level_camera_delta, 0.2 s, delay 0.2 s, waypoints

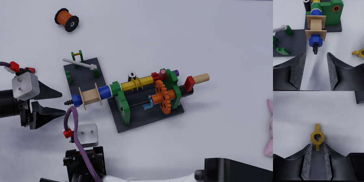R -79 687 153, -9 69 72, 99 -1 14, 23. L -154 603 284, 91 26 32, 32 5 -95, 42. Camera 706, 5 88 47, 100 -5 0

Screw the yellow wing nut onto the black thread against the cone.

R498498498498500501477 L500500500500499500501
